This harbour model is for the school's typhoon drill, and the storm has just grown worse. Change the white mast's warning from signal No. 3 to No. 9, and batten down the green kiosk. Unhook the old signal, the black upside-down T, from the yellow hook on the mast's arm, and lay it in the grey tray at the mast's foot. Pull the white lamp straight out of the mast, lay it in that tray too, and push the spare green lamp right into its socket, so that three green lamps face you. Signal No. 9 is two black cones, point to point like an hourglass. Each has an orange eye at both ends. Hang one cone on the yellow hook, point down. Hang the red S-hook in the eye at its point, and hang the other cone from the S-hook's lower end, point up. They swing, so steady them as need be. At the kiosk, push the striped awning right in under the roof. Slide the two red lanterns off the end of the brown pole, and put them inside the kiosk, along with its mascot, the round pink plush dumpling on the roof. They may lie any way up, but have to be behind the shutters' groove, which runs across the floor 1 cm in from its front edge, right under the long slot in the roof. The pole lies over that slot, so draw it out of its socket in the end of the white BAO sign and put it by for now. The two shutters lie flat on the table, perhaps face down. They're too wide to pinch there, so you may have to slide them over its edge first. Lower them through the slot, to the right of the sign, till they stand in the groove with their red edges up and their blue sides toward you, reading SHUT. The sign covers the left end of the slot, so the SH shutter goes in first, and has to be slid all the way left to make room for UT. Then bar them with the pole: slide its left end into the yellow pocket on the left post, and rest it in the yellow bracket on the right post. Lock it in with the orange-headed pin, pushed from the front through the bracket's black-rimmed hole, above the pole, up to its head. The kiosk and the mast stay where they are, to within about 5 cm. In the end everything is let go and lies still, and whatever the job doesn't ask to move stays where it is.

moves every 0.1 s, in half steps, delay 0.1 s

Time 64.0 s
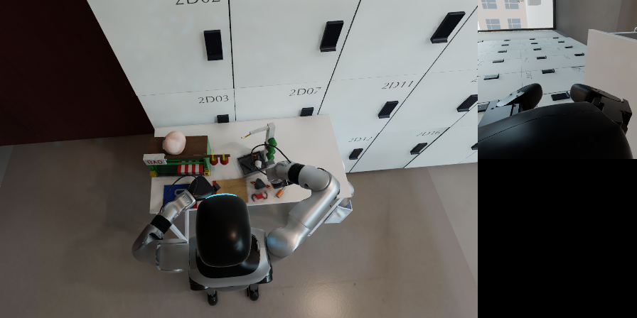C563 R547734355595524517476597499032e551675323 L461766348492598515588500548051e422724292

R500500500500500500505 L502500498500500498460
R500500500500500500505 L502500500500500500464
R500500500500500500505 L502500500500500500464
R500500500500500500505 L500500498500500500464
